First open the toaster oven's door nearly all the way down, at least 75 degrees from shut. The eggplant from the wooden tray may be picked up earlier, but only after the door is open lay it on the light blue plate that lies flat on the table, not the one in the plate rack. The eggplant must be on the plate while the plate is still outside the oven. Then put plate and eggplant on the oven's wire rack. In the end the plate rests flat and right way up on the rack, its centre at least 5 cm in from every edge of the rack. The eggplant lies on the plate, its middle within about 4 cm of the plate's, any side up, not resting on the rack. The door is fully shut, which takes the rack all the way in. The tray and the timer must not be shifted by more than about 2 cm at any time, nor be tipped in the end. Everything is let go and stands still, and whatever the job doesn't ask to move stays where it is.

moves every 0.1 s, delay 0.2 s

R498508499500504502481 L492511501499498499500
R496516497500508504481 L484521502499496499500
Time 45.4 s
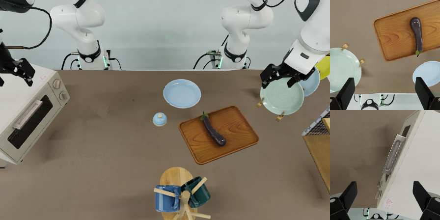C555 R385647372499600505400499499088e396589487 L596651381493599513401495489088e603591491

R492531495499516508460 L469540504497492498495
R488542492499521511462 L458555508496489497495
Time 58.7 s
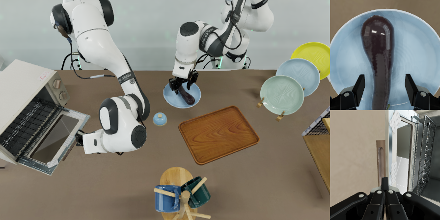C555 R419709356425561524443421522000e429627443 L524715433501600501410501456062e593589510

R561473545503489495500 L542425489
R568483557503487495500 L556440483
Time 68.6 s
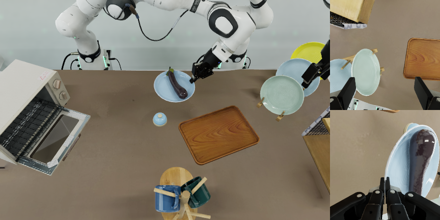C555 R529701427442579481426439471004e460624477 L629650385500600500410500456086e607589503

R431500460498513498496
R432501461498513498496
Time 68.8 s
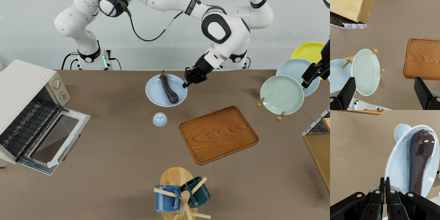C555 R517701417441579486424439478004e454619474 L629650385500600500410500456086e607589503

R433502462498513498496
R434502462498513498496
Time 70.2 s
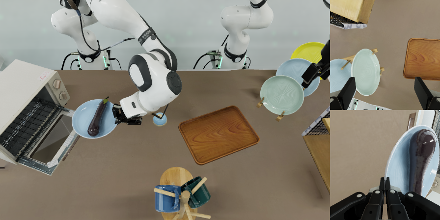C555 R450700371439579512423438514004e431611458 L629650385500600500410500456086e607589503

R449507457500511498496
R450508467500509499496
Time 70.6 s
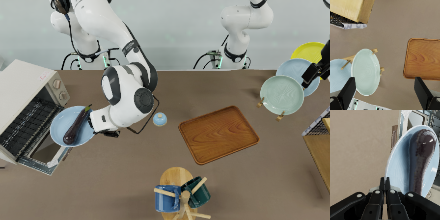C555 R432700359442580518424439524004e426614452 L629650385500600500410500456086e607589503

R441504502
R439504512
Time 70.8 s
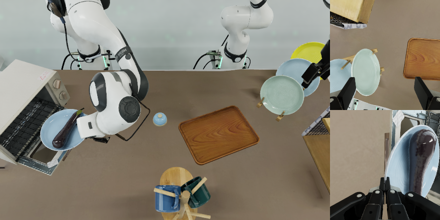C555 R424700357442579521425439526004e424615450 L629650385500600500410500456086e607589503

R437502522
R437499528
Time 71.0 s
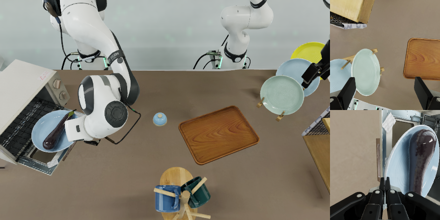C555 R415702356443579522426439527004e421613450 L629650385500600500410500456086e607589503

R439497530498497500496
R444498529498496500496
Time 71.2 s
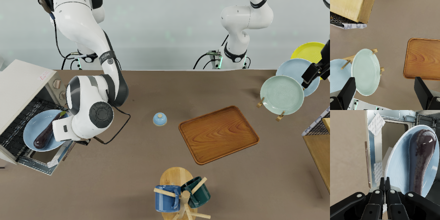C555 R403702359444580523425439528004e417609453 L629650385500600500410500456086e607589503

R450500526498496500496
R457502523498496501496
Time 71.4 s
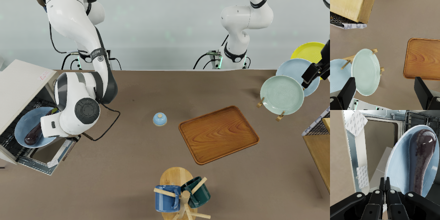C555 R395701363445580524425440528004e413605457 L629650385500600500410500456086e607589503

R461503520498496501496
R472507514498495502496
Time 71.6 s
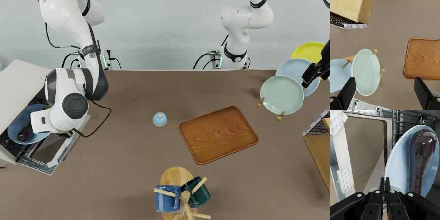C555 R390701365445580524425440529004e411603459 L629650385500600500410500456086e607589503

R481510510498495501496
R489513506499495501496
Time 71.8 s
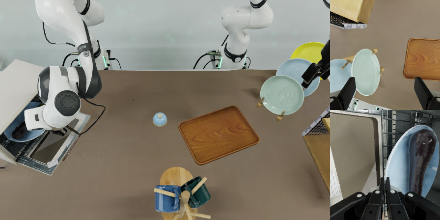C555 R384703368445580523425440529004e409601461 L629650385500600500410500456086e607589503

R494514504499496502496
R495510502499496502496
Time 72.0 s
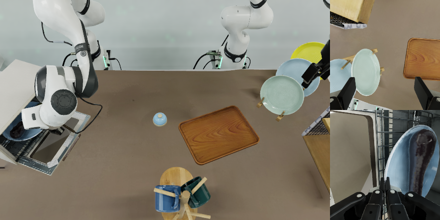C555 R383704369445580523425441528004e409601461 L629650385500600500410500456086e607589503

R496506500498496502496
R496504498498496502496
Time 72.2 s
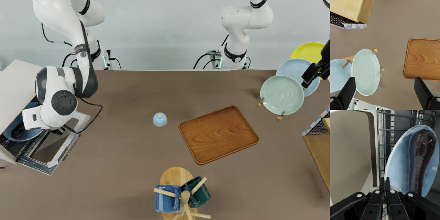C555 R383706369445580524424441528004e409601461 L629650385500600500410500456086e607589503

R496503498498496502496
R496503498498496502496
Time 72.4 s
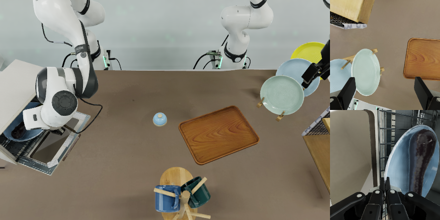C555 R383706369445580524424440527004e409601461 L629650385500600500410500456086e607589503

R496503498498496502496
R497503500498498502496
R499502501
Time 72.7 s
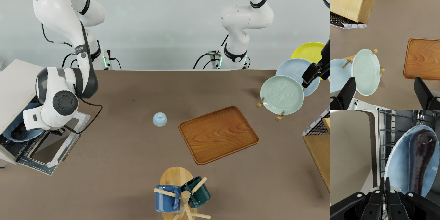C555 R383706368444580522425440526004e409601461 L629650385500600500410500456086e607589503

hold
hold
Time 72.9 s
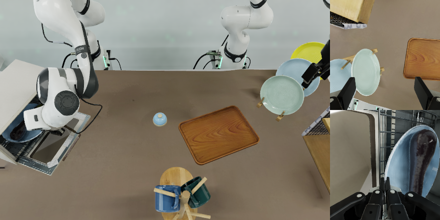C555 R382706368443579521425439525004e409601461 L629650385500600500410500456086e607589503

hold
hold
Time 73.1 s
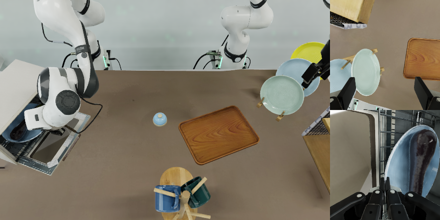C555 R382706368443580520425439526004e408600462 L629650385500600500410500456086e607589503

hold
hold
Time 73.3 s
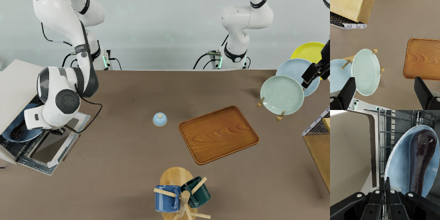C555 R382706368443580520425440526004e408600462 L629650385500600500410500456086e607589503

hold
R500501501501500500523
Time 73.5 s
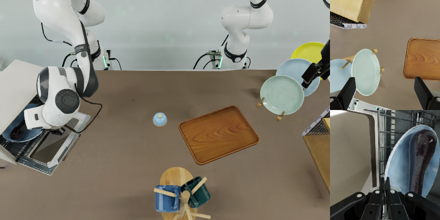C555 R382706368443580520425440527004e408600462 L629650385500600500410500456086e607589503

R500501501501500500523
R500501501501500500523
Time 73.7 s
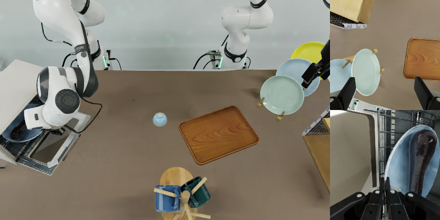C555 R382707369443580520425440527010e408600462 L629650385500600500410500456086e607589503

R500499500500500500512
R501498498
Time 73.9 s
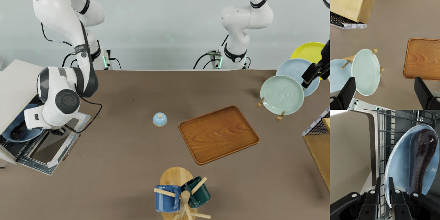C555 R382707369443580521425439526027e408600462 L629650385500600500410500456086e607589503

R501498498
R501497498
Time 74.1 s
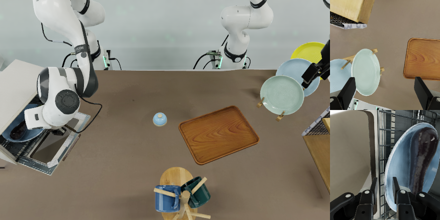C555 R382707369443580520425439527027e408600462 L629650385500600500410500456086e607589503

R501497498
R501497498
R501498498
R501498498
R504494497
R508489497
